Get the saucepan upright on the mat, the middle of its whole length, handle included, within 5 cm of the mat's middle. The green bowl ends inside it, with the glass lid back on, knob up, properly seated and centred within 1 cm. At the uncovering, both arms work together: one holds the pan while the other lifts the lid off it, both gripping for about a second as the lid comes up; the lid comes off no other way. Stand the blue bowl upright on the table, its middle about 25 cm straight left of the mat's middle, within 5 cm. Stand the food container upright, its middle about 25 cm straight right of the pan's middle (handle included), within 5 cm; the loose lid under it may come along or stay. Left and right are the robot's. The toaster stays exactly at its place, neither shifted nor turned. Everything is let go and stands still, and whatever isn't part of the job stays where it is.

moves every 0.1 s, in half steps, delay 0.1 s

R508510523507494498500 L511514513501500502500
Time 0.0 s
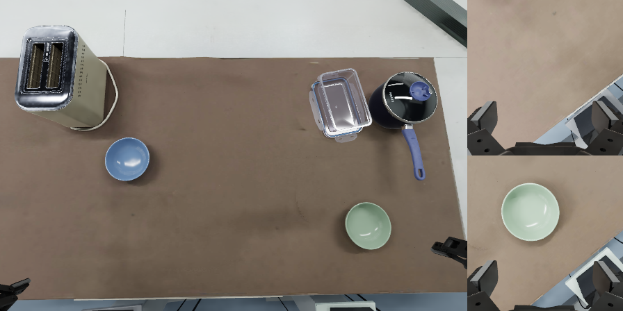C579 R609618221502600501574499433085 L401619220500600498577499436085

R519522544516488494500 L522530528503500505500
R536542584530476489500 L537552547506500508500
R546556607537468487500 L542562554508500508500
R554566626543462484500 L547570558508500508500
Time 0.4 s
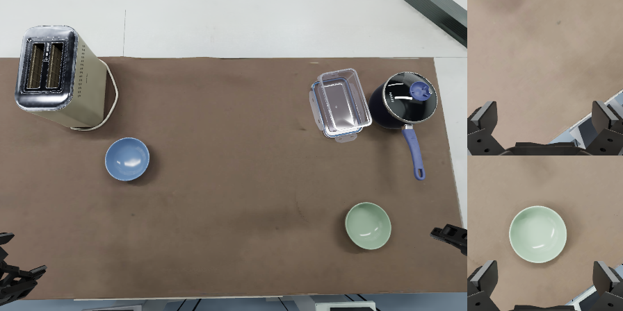C579 R615623234507598517582505443085 L407626227496600502577504436085

R553570628543462484500 L547570558508500510500
R553572628546462483500 L547572558508500510500
R553572630544462483500 L546572560508500510500
R553572628544460483500 L546572560508500510500
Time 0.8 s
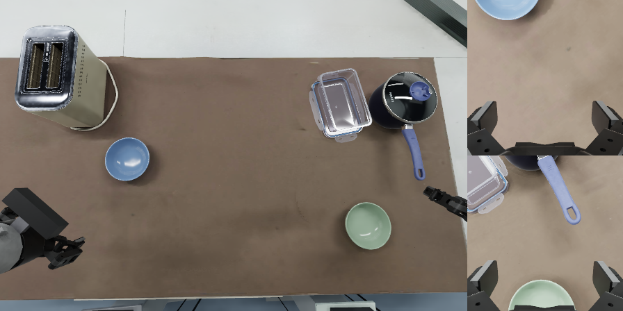C579 R625634258509588547594508467085 L415638238491599508576512436085

R553570628543460484500 L546572560506500510500
R551570621543462484500 L547572558508500510500
R550566618541464486500 L545572557508500510500
R537554588530472489500 L547570558508500510500
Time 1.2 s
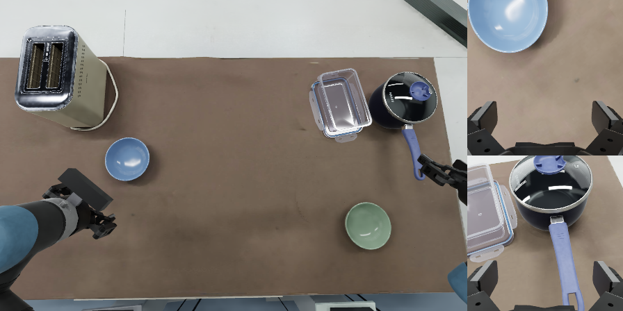C579 R634645281503570571600503492085 L424650249485598513575520437085

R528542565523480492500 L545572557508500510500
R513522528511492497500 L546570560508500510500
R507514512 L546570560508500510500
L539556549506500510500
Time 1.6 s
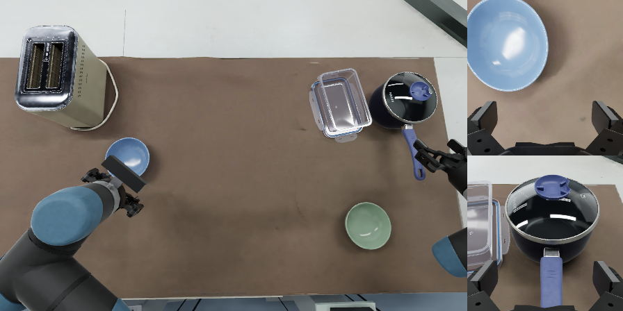C579 R638650290499563578600500501085 L433662260479596518574528438085

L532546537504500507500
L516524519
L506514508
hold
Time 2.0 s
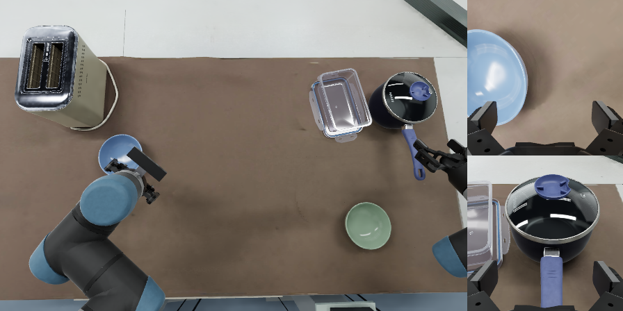C579 R638650290499563578600500501085 L437667265476595520573531439085

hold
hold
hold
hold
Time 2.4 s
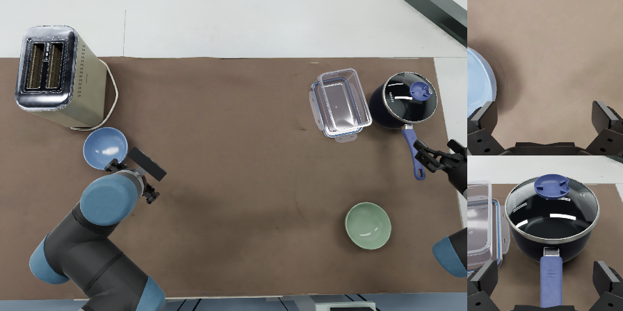C579 R638650290499563578600500501085 L437667265476595520573531439085

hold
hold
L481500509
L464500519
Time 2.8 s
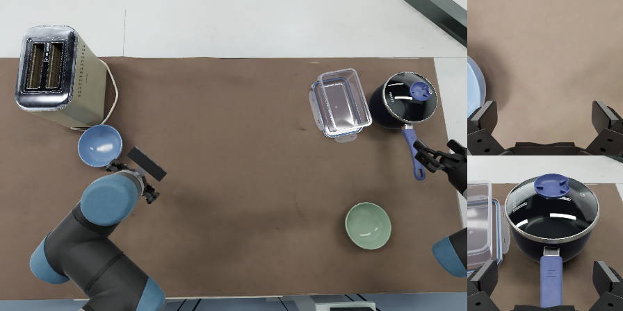C579 R638650290499563578600500501085 L435668266476595520573531439085

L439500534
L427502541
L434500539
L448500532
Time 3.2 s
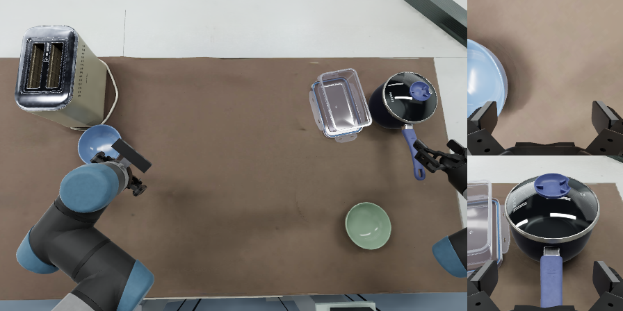C579 R638650290499563578600500501085 L424668272476595520573531439085

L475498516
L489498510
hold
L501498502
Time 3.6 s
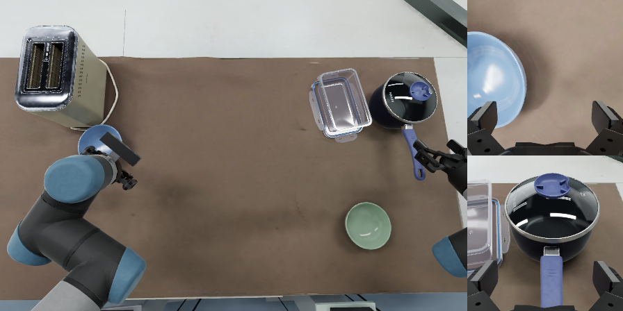C579 R638650290499563578600500501085 L421668274476595520573531439085

L502498501
hold
R502518509500500500491 L488504515
R504538518500502500491 L472510530
R509566529500504500477 L461532537500500500460
R509578536500504500485 L465550532500500500460
R510568534501504498480 L476554523500500500460
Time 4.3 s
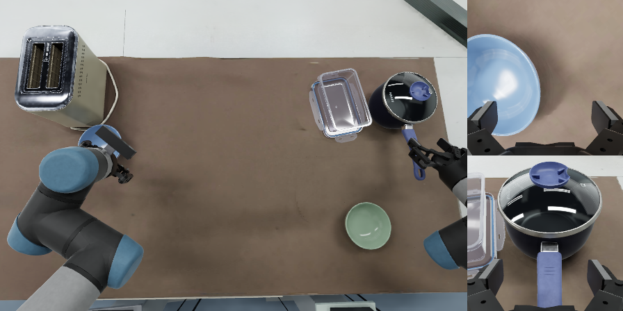C579 R639661293501563577600501498063 L416673279476595520573531439069

R506550526501502498493 L484544512500500500465
R503532521502502499493 L492536506500500500479
R501530521 L493534504500500500488
R499526518 L493524502
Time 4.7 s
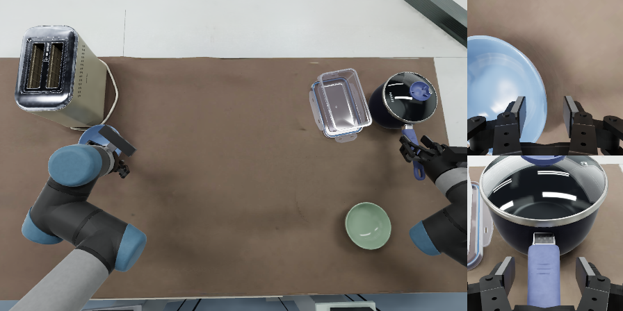C579 R640669297502563578600500497055 L414679281476595520573531439033

R499524518 L496512499
R499512512 L499504498
R499502510
R499494504500500500460 L499502498498500499467
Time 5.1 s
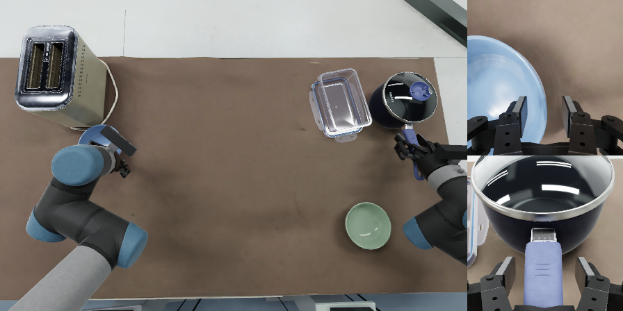C579 R640673299502563577600500497055 L413681282476595520573531439032

R499494504500500500460 L499502498498500499467
R499494504500500500460 L498502499500500500468
R498494506502498499461 L500500500500500500483
R499494504502498499469 L500500500500500500495
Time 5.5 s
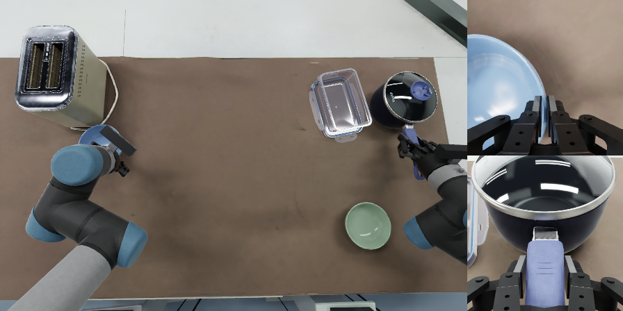C579 R640673299502563577600500497031 L413681282476595520573531439005

R499494504502500501469 L501502498500500500495
R499496502500500500469 L500502500500500500495
R501496502
R500496500
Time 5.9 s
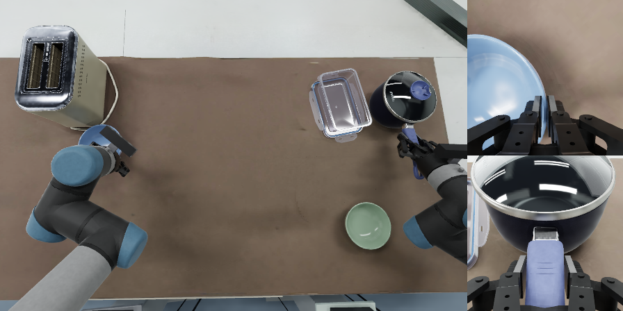C579 R640673299502564577600500497031 L413681282476595520573531439005

R500496500
R500496500
R500478500508500500490 L499486498
R500460500515500500490 L499472498
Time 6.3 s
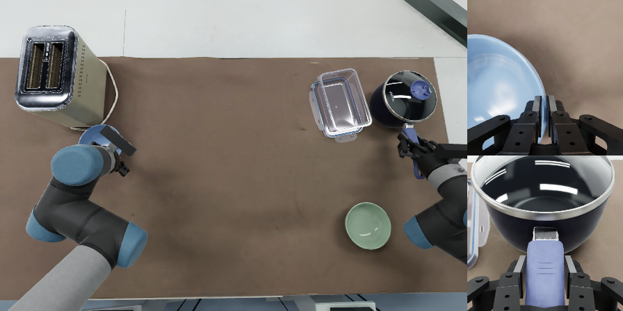C579 R640672299502563578600500498031 L413681281476595520573531439005

R500440500513500499490 L500460500
R500432500506500500490 L501458502
R500412500 L501470502
R500398500 L501482502
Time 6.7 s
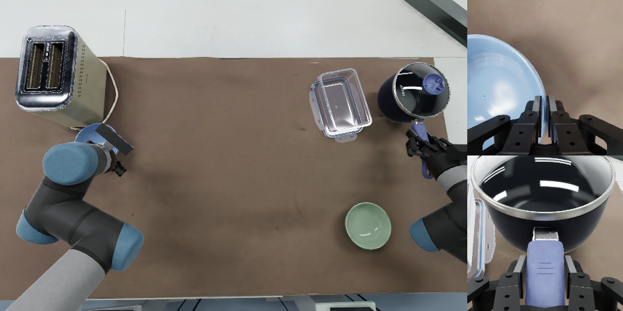C579 R640660299502558581600500498031 L413675281476595519573531439005

R502406501 L501492502
R502426501 L501494502
R502464501 L501494502
R502484501 L501494502
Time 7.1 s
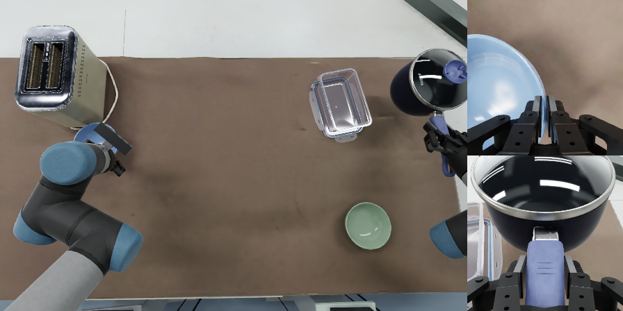C579 R640646299502558582600500498031 L413675281476595519573531439005

L499494502
L499496502
hold
hold
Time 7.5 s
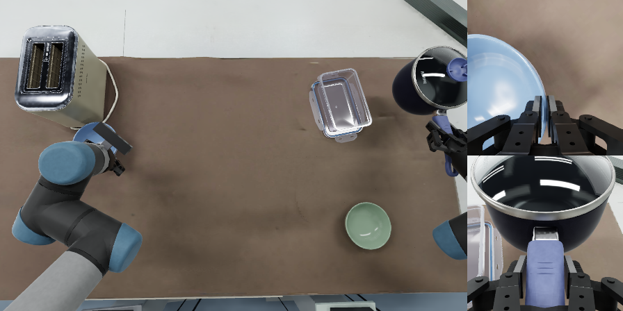C579 R640646299502558582600500498031 L413674281476595520573531439005

hold
R474500495 L523500483
R451502489500496500490 L546502467
R404500481500492500490 L574502445
R379500474500490500490 L583504437
R353498470500488500490 L591504429
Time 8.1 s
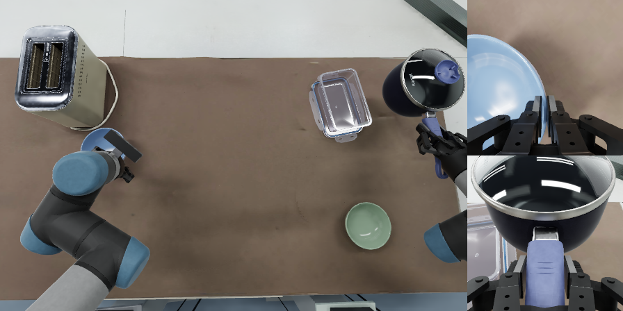C579 R627646297499558582600500501031 L424674274477595520573531439005

R351500469500488500490 L591506429
R347500468502486501490 L577506442
R347500468502488501490 L560506452
R348500466500488500490 L537514470
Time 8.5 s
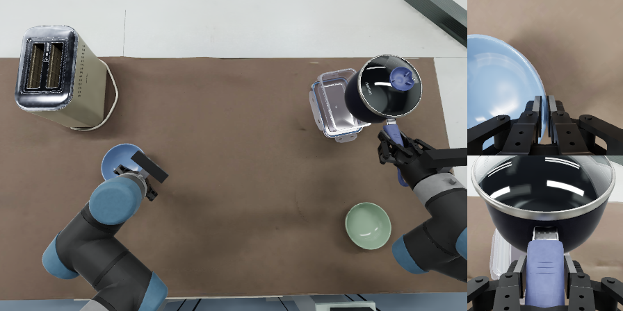C579 R600646292492557582600500509031 L438675263477595520573531439005

R348500466500488500490 L523522477
R348500466500488500490 L509532490
R348500466500488500490 L502536492
R348502466498488499490 L499526498
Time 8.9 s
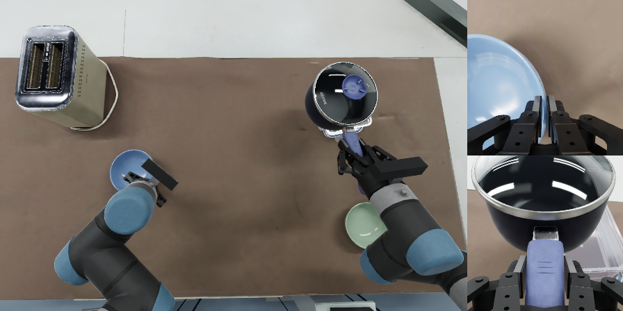C579 R573646286487557581599500516031 L442679261477595520573531439005

R349502467500488500490 L499514498
R349504469500488500490 L499506498499500502525
R351504469500488500490 L499506498499500502525
R353506470500482500490 L498506499499500502525
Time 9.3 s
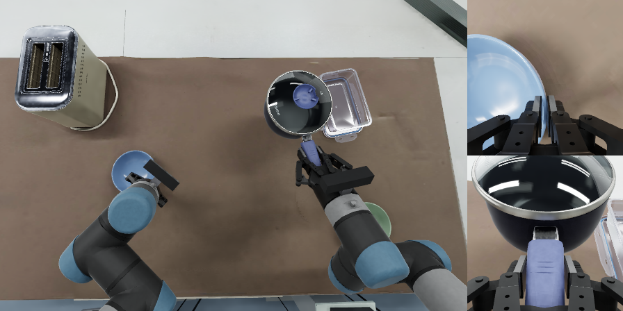C579 R543646280479557579597500525031 L441680260476595520573531439023

R357510471500476500490 L498504499500500500514
R368522474498482499490
R378530476498492499490
R390544477496500499490 L505478495
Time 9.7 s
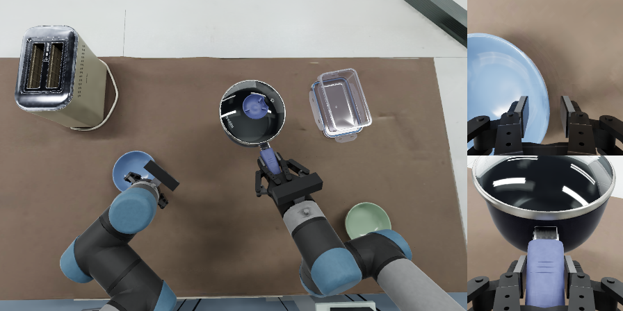C579 R519649276472558577594500534031 L441680260476595520573531439030

R395554477 L511456490
R404568479 L523422492500500500506
R410580481499500498490 L530404497500500500506
R433574487497500497490 L544388522490504489518
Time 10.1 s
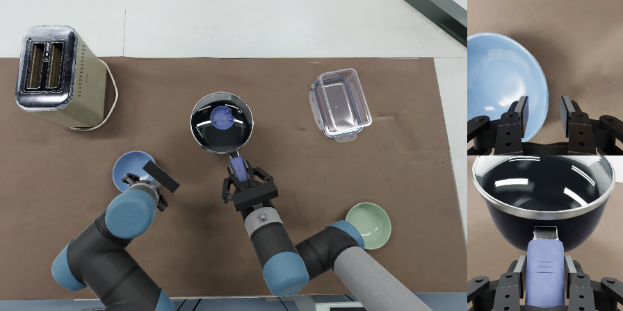C579 R504659272472559576594500534031 L444670259476595519573531439035

R449564489 L551386540481508477513
R475546493 L563388560475512469525
R483536495 L570394566475512471514
R495528497 L582410575479510476522
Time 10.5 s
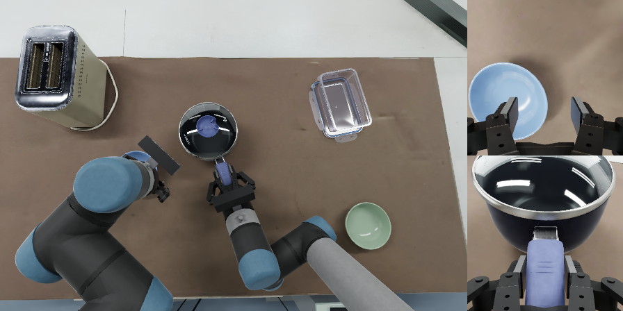C579 R498669271473560575594500534031 L456648269493600506572509431060

R497528497 L590422582482508481511
R499520498 L600448584490504489516
R499510498 L605464587495502495507
L604486583500500500512
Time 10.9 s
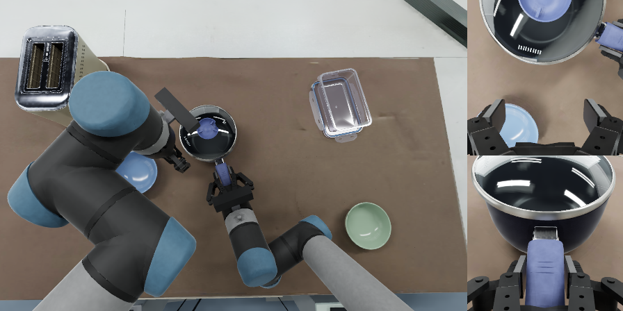C579 R497672271473560575594500534031 L472639283500600500570500429076

L603494579500500500506
L579502560500500500508
L559502544
L528502520
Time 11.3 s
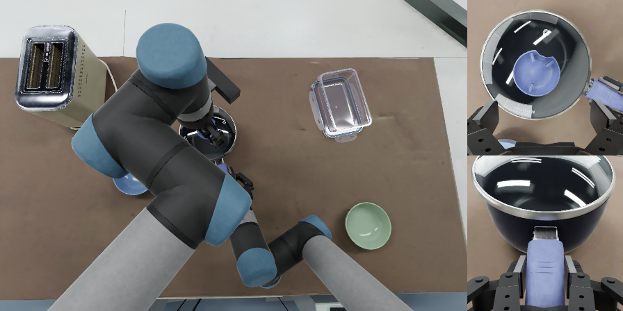C579 R497672271473560575594500534031 L487638294500600500570500429085

L514500508
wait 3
R500502500499500498490
R502504501497500495490
R502504501497500495490
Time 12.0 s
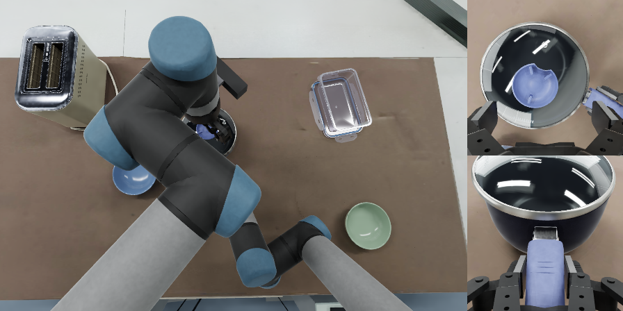C579 R497673271474561575594499534031 L488638295500600500570500429085

R500500500497500495490
R500500500500500500490
hold
hold
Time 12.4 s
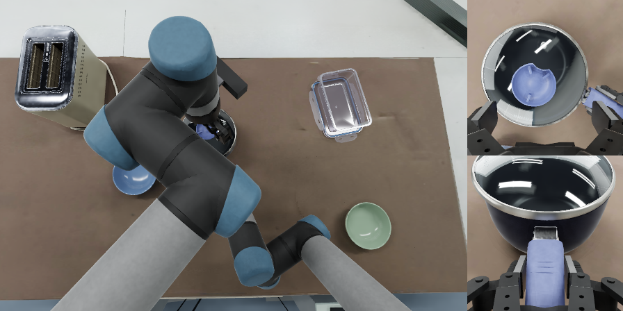C579 R497673271474562574594498534031 L488638295500600500570500429085

hold
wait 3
L497524505
L496548509
L490572514
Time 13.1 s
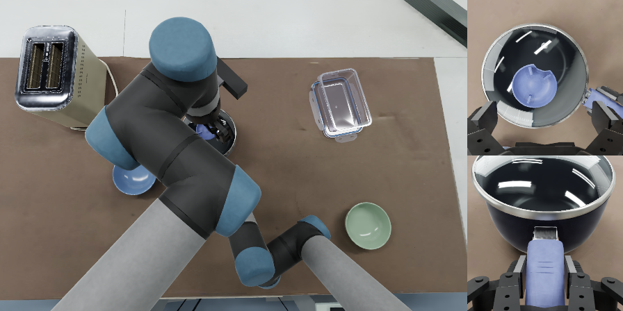C579 R497673271474562574594498534031 L488643296500600500570500429085

L490578516
L489566512
L492550506
L494536500499500502494
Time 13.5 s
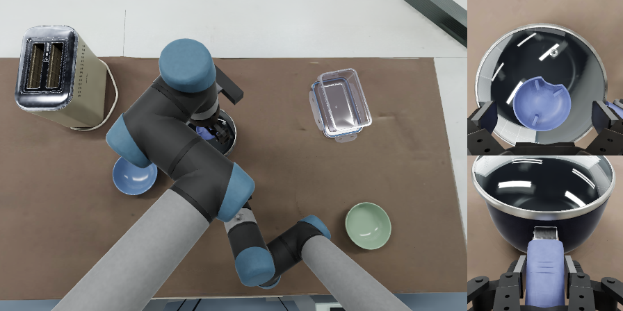C579 R497673271474562574594498534031 L487653298500600500570500429085

L494536500498500501494
L494524498498500499494
L496514499
L496504499500500500460
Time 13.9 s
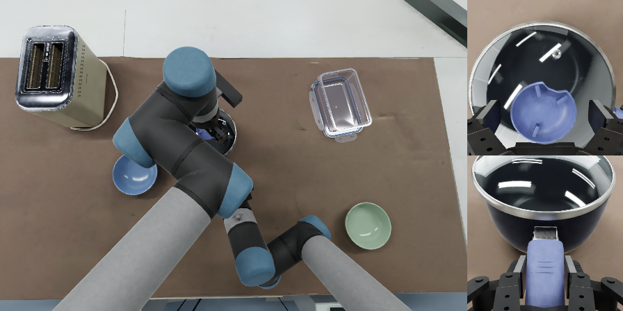C579 R497673271474562574594498534031 L487657298501600500570499429079

L496502499499500502460
L496500499499500502460
L496500499500500500460
L498500499500500500460
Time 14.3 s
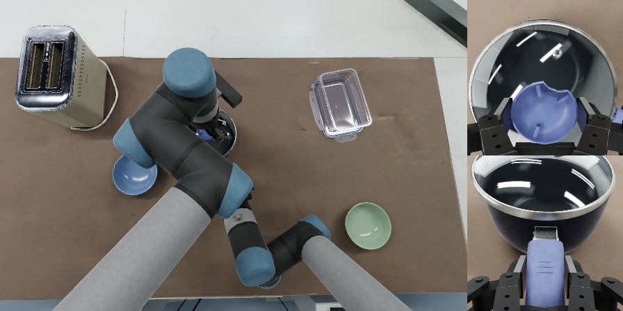C579 R497673271474562574594498534031 L487657298500600500570500429057

L498500499500500500460
L498500499499500502460
hold
hold
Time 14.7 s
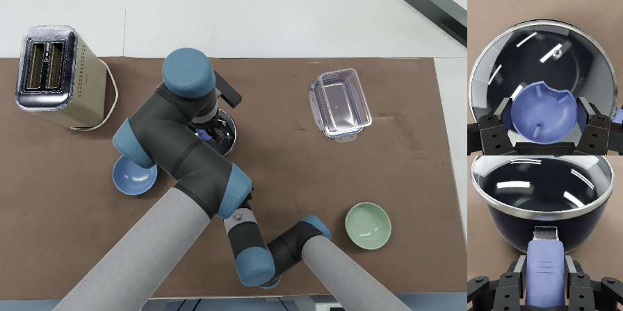C579 R497673271474562574594498534031 L487657298500600500570500429057

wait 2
L500492500
L500484500
L500478500
L501474502
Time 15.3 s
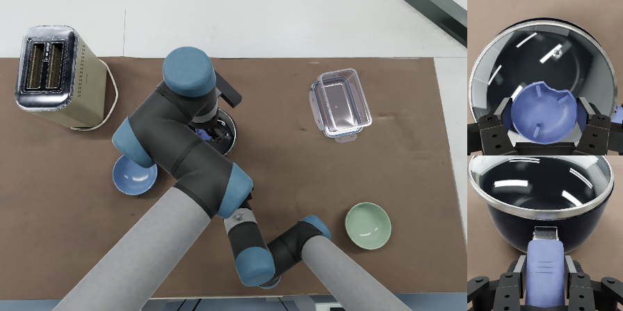C579 R497673271474562574594498534031 L487656298499600499570500429057

L501464502
L501454502
L502438501
L502430501
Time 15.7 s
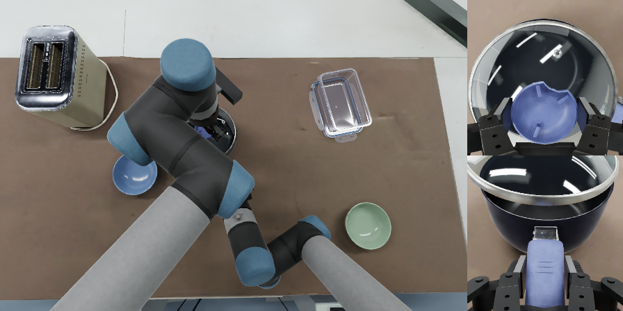C579 R497673271474562574594498534031 L487651298499600499570500429057

L502430501
L499438502
L499458502
L501474502
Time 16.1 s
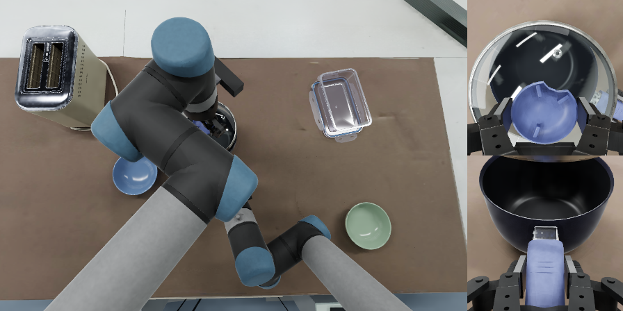C579 R497673271474562574594498534031 L487641298499600499570500429057

L502488501
L500488500
L500490500
L500490500
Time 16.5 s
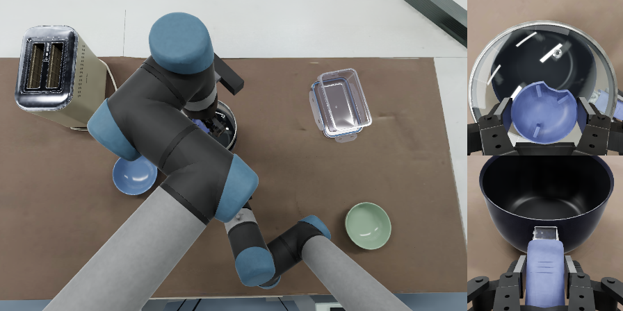C579 R497673271474562574594498534031 L487641298499600499570500429057

L500494500
L500496500
hold
hold
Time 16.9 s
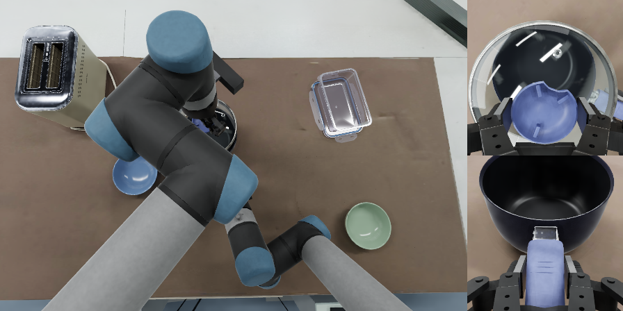C579 R497673271474562574594498534031 L487640298499600500570500429057

hold
R500498500500500500528
R500498500500500500528
R500498500500500500528
R500500500500500500522
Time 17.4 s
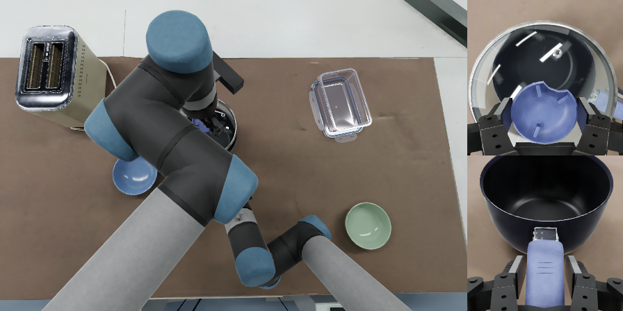C579 R497672271474562574594498534049 L487640298500600500570500429057

R503476490500500500513 L478500498
R507450481 L457500497
R527412461498500499507 L422500496
R544396451499500498505 L406500496
